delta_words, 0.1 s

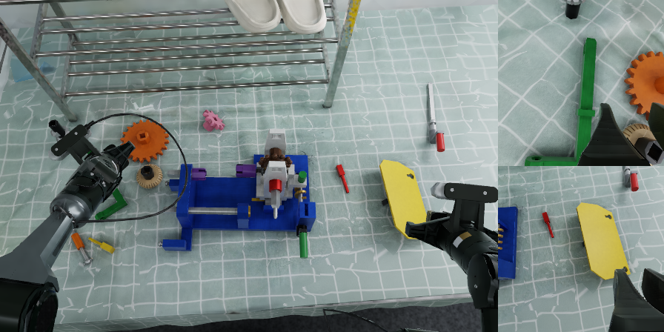R 321 693 228, 9 79 60, 99 -3 -12, 19. L -309 807 388, -24 82 52, 75 -18 63, 37. Camera 899, -1 90 43, 100 1 0

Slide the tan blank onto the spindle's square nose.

R right 0 tipaway 0 close 1 L left 6 near 2 tipnear 4 ccw 10 tipright 5 close 1
